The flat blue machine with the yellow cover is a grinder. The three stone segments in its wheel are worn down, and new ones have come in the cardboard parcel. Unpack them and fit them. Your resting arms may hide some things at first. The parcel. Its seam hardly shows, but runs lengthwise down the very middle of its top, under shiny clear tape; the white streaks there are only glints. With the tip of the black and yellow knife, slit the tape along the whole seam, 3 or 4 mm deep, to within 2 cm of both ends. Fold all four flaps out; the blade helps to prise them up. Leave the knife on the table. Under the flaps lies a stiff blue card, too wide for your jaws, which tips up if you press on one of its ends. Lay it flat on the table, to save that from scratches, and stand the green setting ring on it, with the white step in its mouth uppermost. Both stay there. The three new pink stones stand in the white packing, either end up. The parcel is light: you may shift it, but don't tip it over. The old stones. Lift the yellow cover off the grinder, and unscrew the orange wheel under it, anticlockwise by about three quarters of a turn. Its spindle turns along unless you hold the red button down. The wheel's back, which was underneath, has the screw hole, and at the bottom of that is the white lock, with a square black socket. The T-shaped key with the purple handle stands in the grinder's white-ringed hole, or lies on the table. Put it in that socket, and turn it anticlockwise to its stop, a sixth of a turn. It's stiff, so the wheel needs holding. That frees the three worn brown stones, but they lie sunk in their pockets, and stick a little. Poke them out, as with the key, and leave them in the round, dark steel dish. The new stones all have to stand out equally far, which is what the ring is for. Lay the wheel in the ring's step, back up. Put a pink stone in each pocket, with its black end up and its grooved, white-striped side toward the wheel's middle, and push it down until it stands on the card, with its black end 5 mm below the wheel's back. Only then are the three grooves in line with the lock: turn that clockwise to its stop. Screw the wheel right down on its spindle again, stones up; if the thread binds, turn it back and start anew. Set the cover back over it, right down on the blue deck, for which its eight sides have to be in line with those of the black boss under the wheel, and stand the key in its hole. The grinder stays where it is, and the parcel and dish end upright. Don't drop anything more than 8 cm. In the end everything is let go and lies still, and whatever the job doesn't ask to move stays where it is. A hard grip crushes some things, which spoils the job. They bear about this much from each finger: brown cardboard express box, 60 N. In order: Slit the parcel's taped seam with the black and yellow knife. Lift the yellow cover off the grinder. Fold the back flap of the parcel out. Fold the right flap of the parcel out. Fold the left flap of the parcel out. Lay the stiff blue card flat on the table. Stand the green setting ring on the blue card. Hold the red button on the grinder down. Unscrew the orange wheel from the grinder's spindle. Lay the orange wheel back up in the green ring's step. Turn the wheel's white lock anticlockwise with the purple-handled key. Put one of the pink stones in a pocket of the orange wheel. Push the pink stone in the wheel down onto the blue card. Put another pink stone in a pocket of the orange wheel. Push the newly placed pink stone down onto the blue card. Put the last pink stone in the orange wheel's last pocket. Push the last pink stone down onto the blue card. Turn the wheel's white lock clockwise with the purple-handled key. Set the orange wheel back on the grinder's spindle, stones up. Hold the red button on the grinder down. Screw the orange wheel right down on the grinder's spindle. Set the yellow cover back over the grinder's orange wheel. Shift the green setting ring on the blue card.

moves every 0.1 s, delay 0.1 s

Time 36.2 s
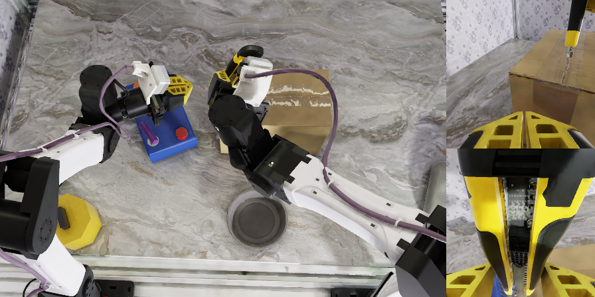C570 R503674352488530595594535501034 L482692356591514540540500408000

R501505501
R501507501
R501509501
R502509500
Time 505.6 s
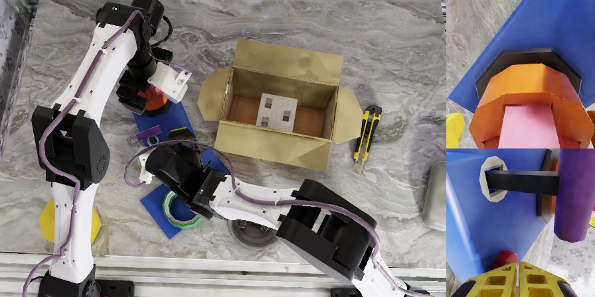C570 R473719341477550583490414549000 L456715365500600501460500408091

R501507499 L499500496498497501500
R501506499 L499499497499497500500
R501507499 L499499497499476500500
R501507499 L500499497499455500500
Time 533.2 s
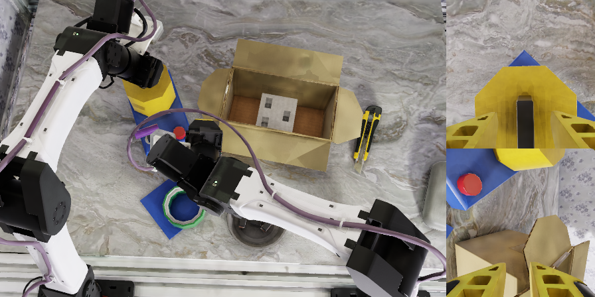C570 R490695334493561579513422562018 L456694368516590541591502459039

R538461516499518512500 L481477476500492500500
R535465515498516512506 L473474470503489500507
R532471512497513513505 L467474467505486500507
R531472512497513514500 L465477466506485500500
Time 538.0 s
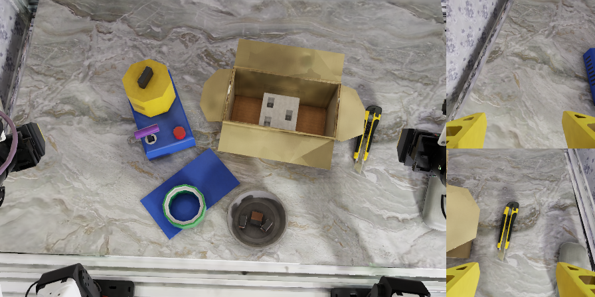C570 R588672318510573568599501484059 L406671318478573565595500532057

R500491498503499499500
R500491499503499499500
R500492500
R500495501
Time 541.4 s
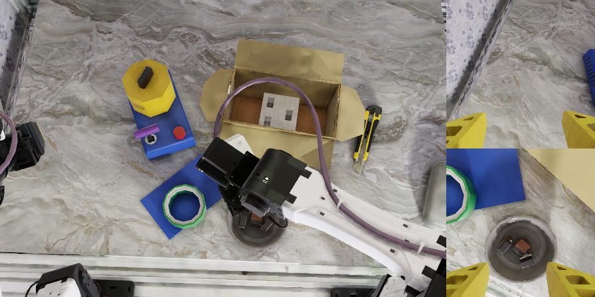C570 R508699301491597524588496547043 L405670319478572566595501531057

R480525490491495492500
R471530492490493491500
R471537494489492491500
R473539497489490491500
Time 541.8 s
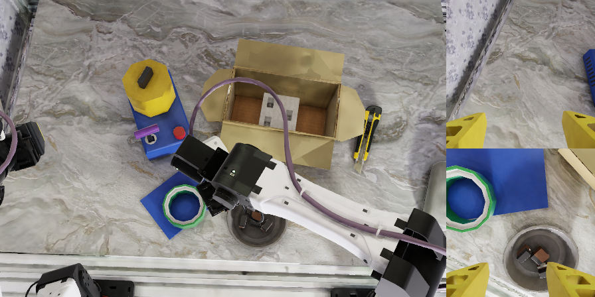C570 R498704302492598518586498551043 L405670319478572566595501531057

R478537499489490491500
R487530497491492492500
R493527497492493492500
R497525497493494492500
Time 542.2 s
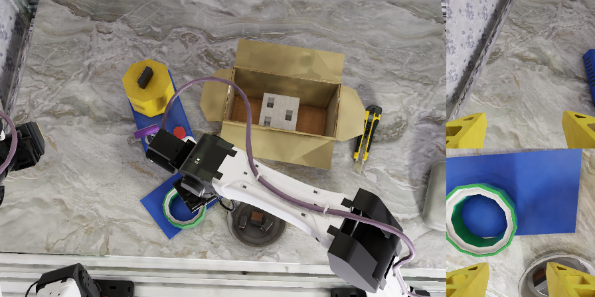C570 R488711304492599511582500558043 L405670319478572566595501531057

R497525499493495492500
R500527499493496491500
R504526498494497491500
R506523498494497491500
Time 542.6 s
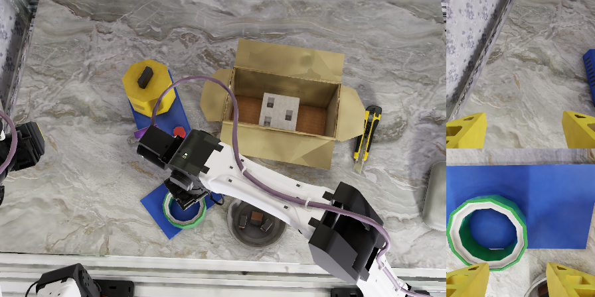C570 R484715306492599508579502561043 L405670319478572566595501531057

R507522497494497491500
R506521497494498492500
R507522497494498491500
R508523496494498491500
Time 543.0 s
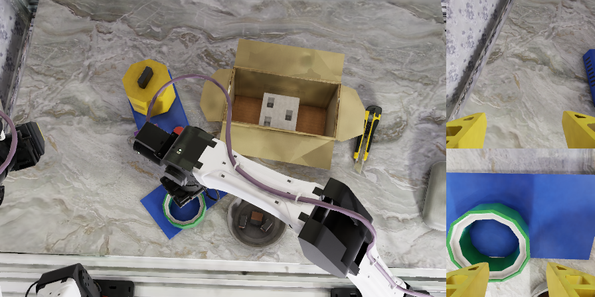C570 R482717307492599506577503563043 L405670319478572566595501531057

R509521495495498491500
R512519494495499491500
R513517493495500491500
R512516493495500492500
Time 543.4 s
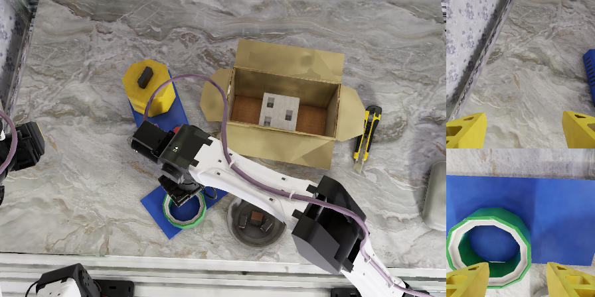C570 R481718308492600505577503564043 L405670319478572566595501531057

R513517493495500492500
R513518493496500491500
R512516494496500492500
R509511496497500494500
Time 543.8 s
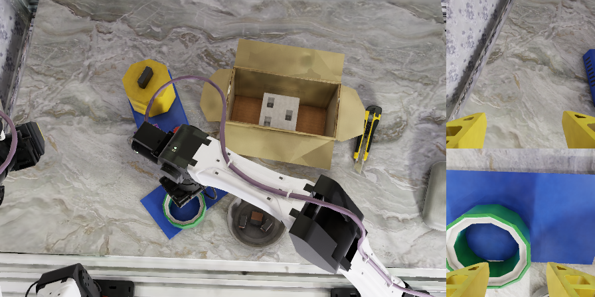C570 R482720307495600503577502564043 L405670319478572566595501531057

R506504497499500497500
R503500499
hold
hold
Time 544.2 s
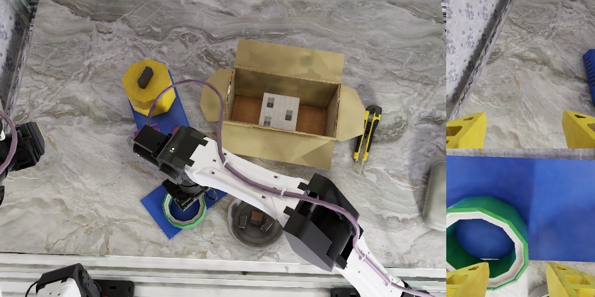C570 R483723306499600500577500564043 L405670319478572566595501531057

hold
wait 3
R499497500
R498496501
R498496501
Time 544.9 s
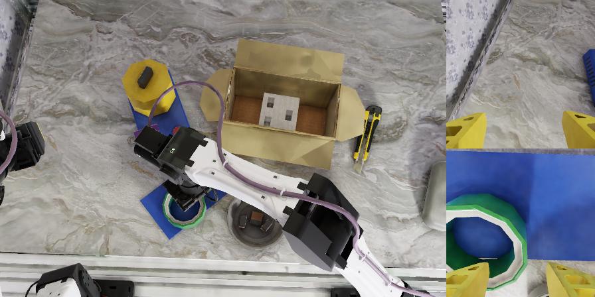C570 R484723306500600500577500564043 L405670319478572566595501531057

R497504503501498502500
R496509505501496502500
R494513506502495502500
R492512508502495503500
R493513507502496503500
R495515506501498501500
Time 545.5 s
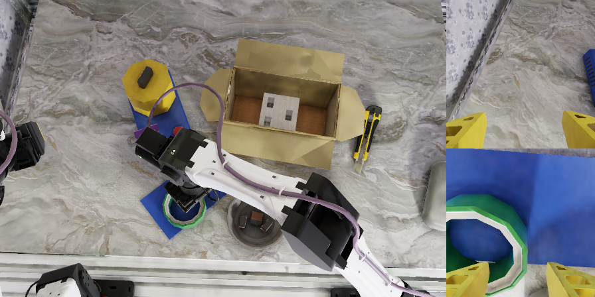C570 R484725306500600500574500567043 L405670319478572566595501531057

R497516504
R497516504
R498518503500499500500
R498516504
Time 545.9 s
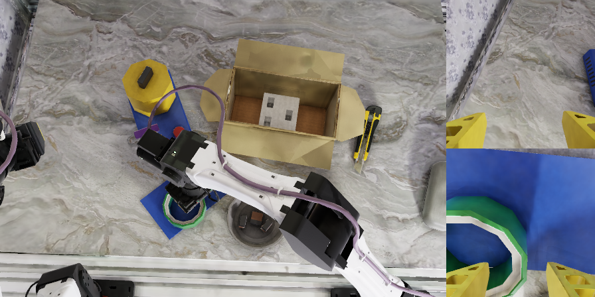C570 R484727306500600500573500568043 L405670319478572566595501531057

R496513505
R497513504
R497512504
R497511503
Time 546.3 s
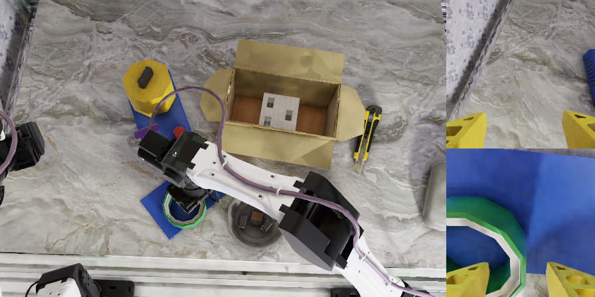C570 R485728306500600500573500569043 L405670319478572566595501531057

R496510504
R497510504
R497510503
R498509502
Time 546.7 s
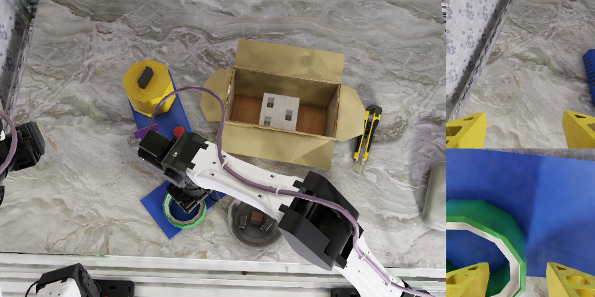C570 R484729307499600501573500569043 L405670319478572566595501531057

R499506501
R499502500
hold
hold
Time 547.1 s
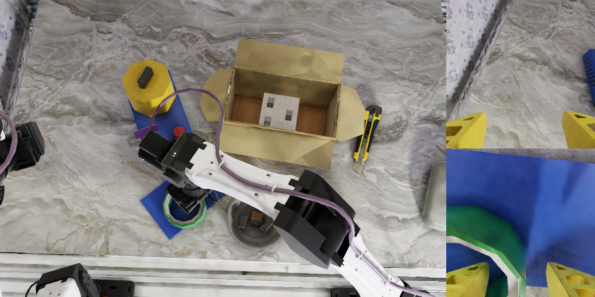C570 R484731307500600500573500569043 L405670319478572566595501531057

R500499500500500500460
R500499500500500500460
R500499500500500500478
R500499500500500500487
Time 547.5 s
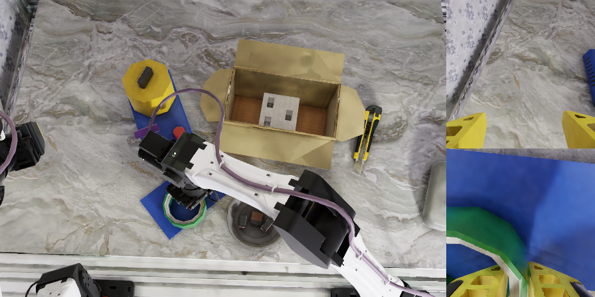C570 R484731307500600500573500569013 L405670319478572566595501531057

R500499500500500500487
R500499500500500500487
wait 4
R503489498500500498490
R506479497499500497490
R502479498499504498490
R499483500500506499490
R497489500500508499490
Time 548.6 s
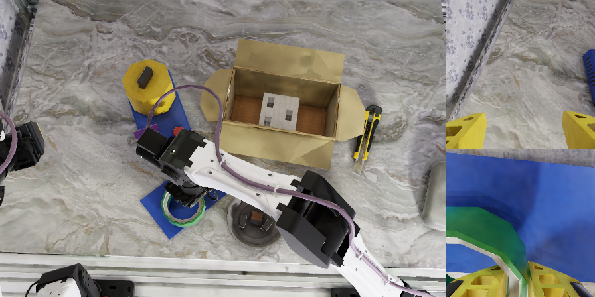C570 R483728307499600500573500569013 L405670319478572566595501531057

R497494499500510499490
R498496499500509499490
R499499499499514498490
R498500501499518499490
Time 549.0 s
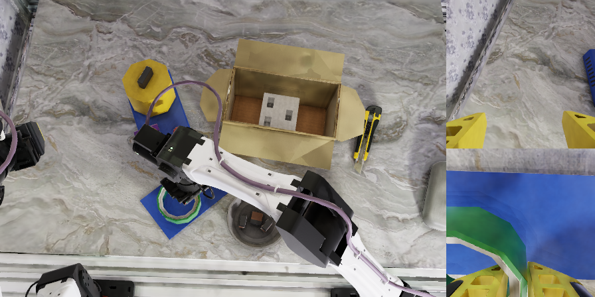C570 R481727308498600501577501564013 L405670319478572566595501531057

R498500502499518499490
R501499500499514499490
R501497499500509499490
R502496499500506499490
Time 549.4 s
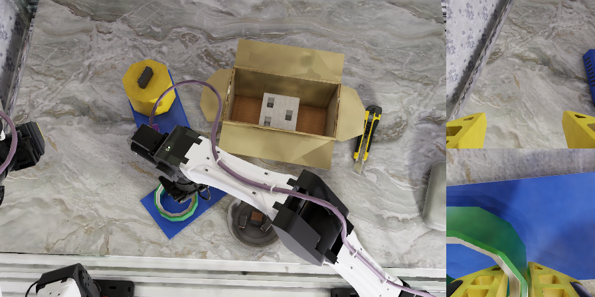C570 R480728309498600501584501554013 L405670319478572566595501531057

R502496499500504499490
R502496499500504499490
R502496499
R502497500
